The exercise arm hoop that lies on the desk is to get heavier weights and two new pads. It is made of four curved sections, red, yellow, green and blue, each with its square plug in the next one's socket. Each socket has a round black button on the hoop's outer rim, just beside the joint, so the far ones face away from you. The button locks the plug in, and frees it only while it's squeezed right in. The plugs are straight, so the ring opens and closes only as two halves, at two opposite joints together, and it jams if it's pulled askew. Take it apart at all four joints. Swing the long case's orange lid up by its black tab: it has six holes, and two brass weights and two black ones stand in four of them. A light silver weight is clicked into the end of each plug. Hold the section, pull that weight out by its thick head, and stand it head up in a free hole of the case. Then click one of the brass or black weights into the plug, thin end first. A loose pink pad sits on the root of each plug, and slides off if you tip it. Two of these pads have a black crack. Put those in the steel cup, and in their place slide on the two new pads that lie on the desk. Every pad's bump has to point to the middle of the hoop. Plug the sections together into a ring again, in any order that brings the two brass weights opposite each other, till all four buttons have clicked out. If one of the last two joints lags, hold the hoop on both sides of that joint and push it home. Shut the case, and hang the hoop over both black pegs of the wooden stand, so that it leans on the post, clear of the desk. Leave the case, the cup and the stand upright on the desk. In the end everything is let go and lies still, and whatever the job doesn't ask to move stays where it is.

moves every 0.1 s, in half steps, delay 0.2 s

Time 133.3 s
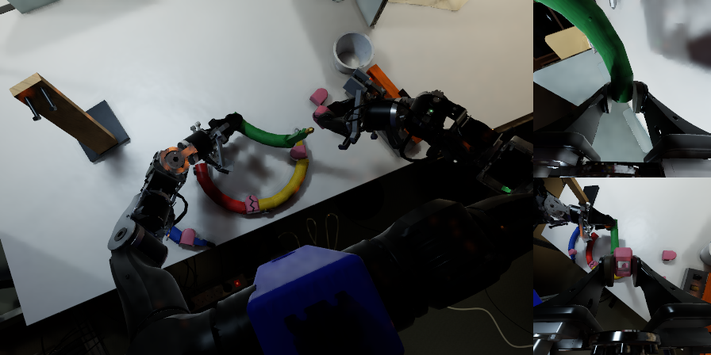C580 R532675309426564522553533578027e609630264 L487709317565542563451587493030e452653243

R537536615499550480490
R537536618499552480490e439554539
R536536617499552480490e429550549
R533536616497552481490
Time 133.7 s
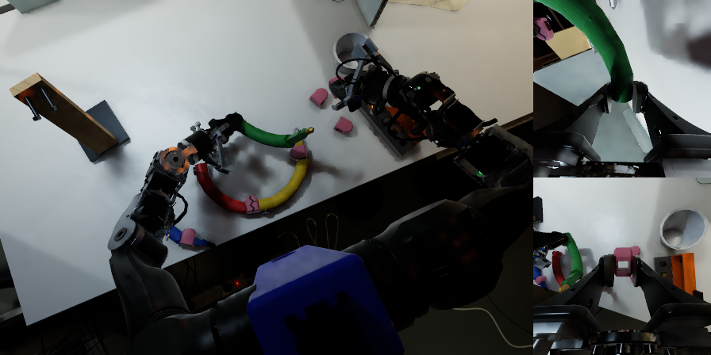C580 R543685332453577544584522550027e601638270 L487709317565542563451587493030e452653243

R530534616497550481490
R524528606499544483490
R518522592498538486490
R509514566498526491490
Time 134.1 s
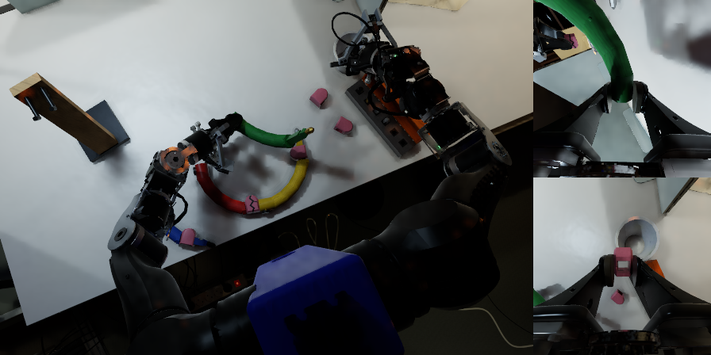C580 R553694353485583553598507516027e588645279 L487709317565542563451587493030e452653243

R500506547500516494490
R495500525500508497490
R492498509
R494498502
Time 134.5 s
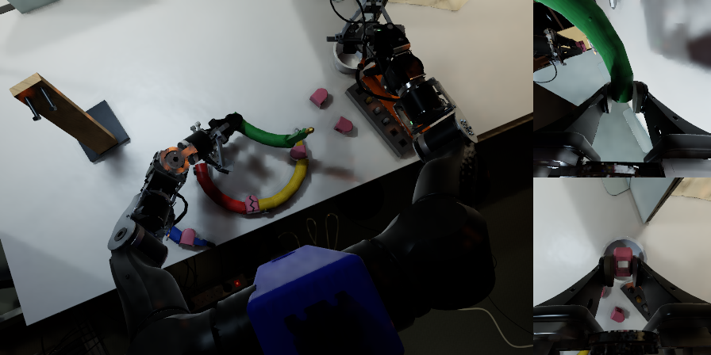C580 R557698364499585553600501500027e577645288 L487709317565542563451587493030e452653243

R496500501
R496500501
R496500501
hold
hold
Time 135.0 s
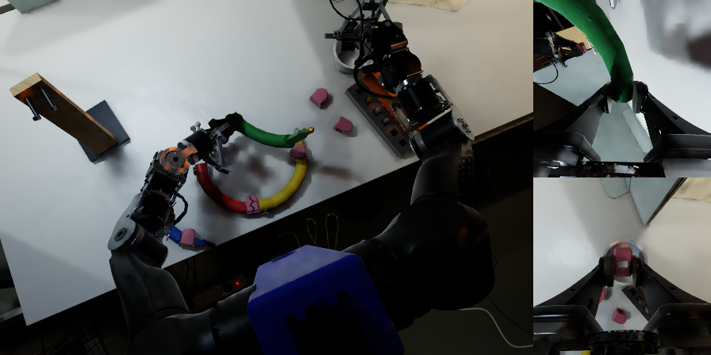C580 R556698365500584554600501498027e576645289 L487709317565542563451587493030e452653243

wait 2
R504524505
R506550508
R503568503
R496570498
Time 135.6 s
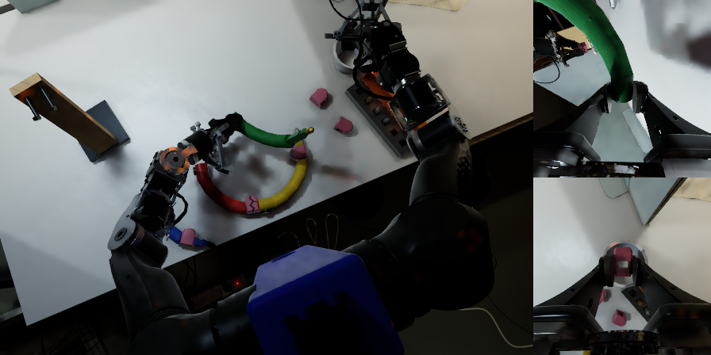C580 R557700366501584554600500498027e574645289 L487709317565542563451587493030e452653243

R493558498
R493546498
R493522501
R494506502
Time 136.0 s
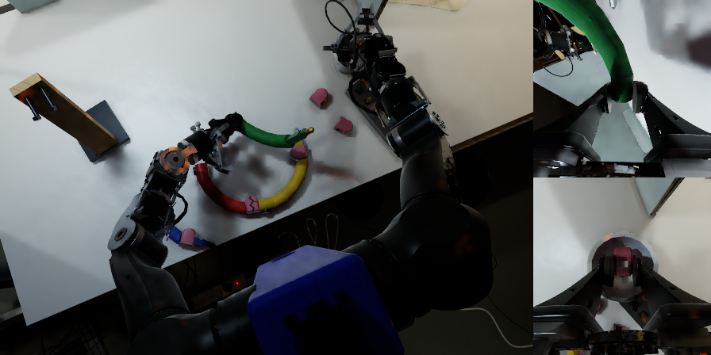C580 R558713366501585553600500498027e566647291 L487709317565542563451587493030e452653243

R495498504
R497496503
hold
hold
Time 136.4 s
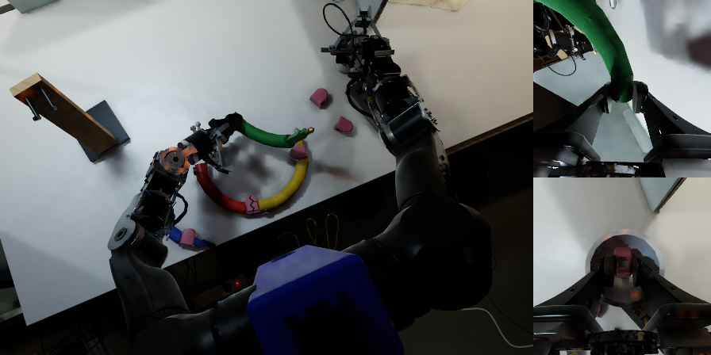C580 R557715366501585553600500497027e563646292 L487709317565542563451587493030e452653243

hold
hold
R500500500500500500514 L494500502493506511490
R500502500500500500505 L490500506487512522490
R502478499 L481490518482522534490
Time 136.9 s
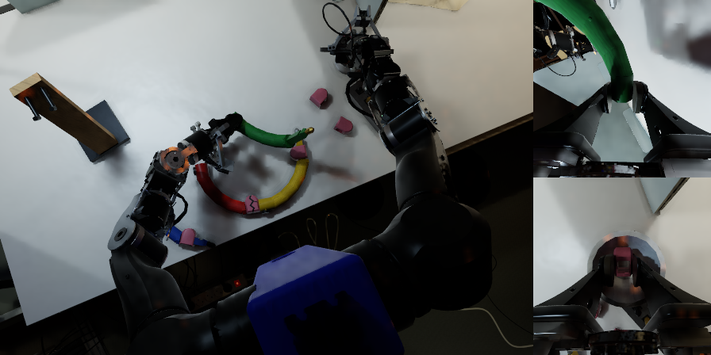C580 R556715366501585553600501498027e564646292 L487709317565544562450586492030e452652244

R500452500 L474486525476526543490
R504432502 L473482530480526541490
R508428501 L483478533483524535490e521462559
R508444501 L488484526488516526490e523474543
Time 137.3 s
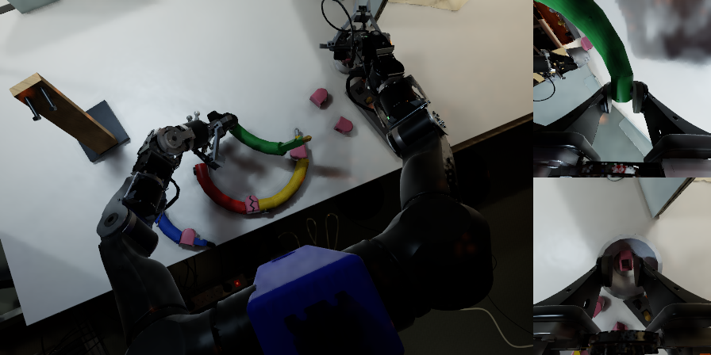C580 R555710366500585553600501499031e567647291 L484711316560566546431572487030e449648249

R507460502 L497486521493508514490
R495484478503486500500 L500492513498504507490
R478498458504470502500 L499494508
R465522427504450502500 L498496504
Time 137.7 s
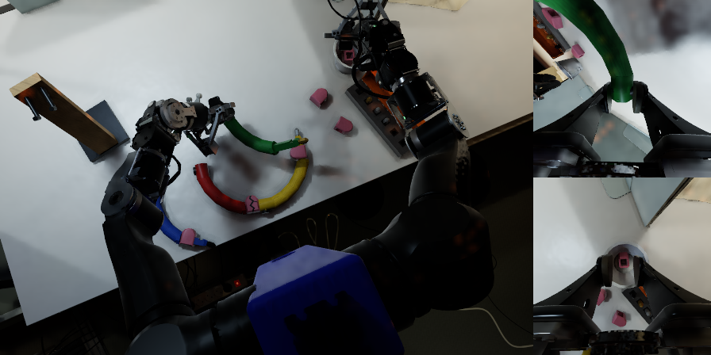C580 R555698366499584554600500500031e575645289 L481709320552580531418557491030e453642257

R455534412507438502500 L498498504
R455550407507434502500 L498498504
R454562408506432500500 L498498504
R461566423506438500500
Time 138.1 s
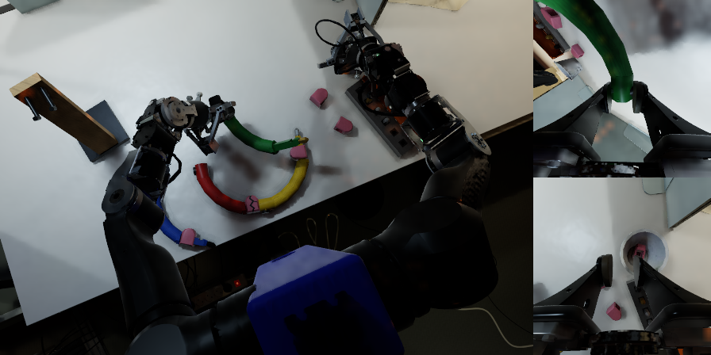C580 R546700354477580556593502536031e583647281 L481708320551580531418556491030e453642258

R466564437504446502500
R482550460503464500500
R485536473500478500500
R491518486500490500500
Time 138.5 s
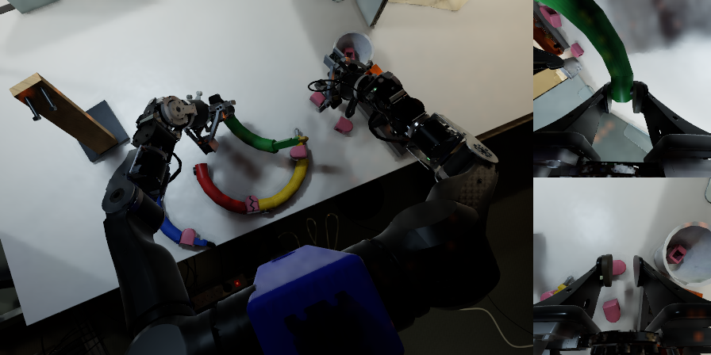C580 R538710341454576546571500571031e586648277 L481708321551580531418556491030e453641258

R496508495
hold
hold
hold
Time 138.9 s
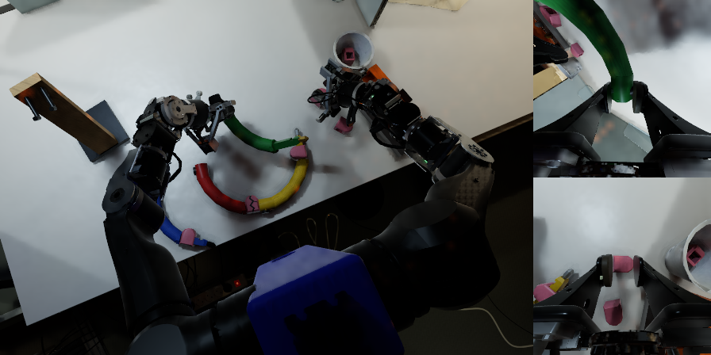C580 R536714339451576542566500575031e585649277 L481708321551580531418556491030e453641258

hold
hold
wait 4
R500498500500500500526
R500500500500500500526
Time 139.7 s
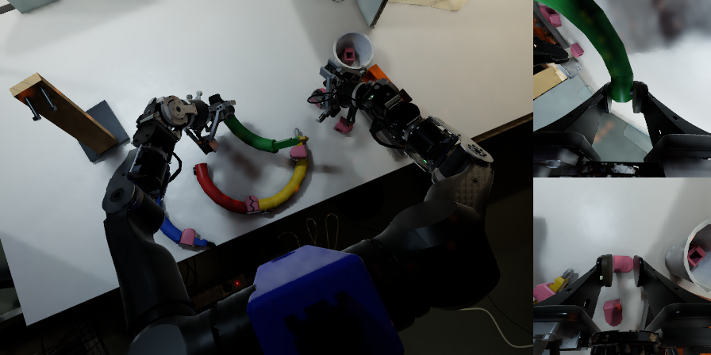C580 R536714339451577542566500576031e585649277 L481708321551580531418556491030e453641258

R500500500500500500515
hold
hold
hold
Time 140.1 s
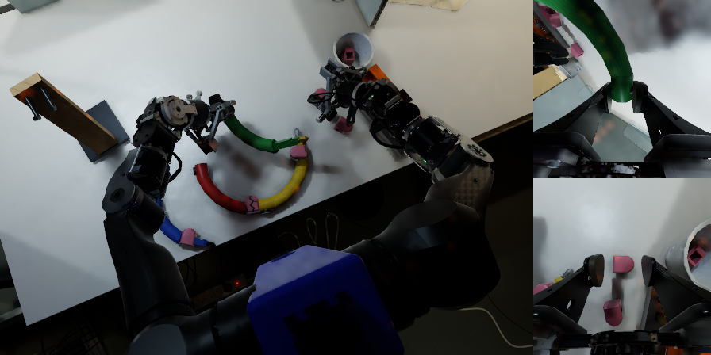C580 R536714339451577542566500576057e585649277 L481708321551580531418556491030e453641258

hold
R501518502500502500500
R503538500500506500500
R502548499
R497548497
R497536500
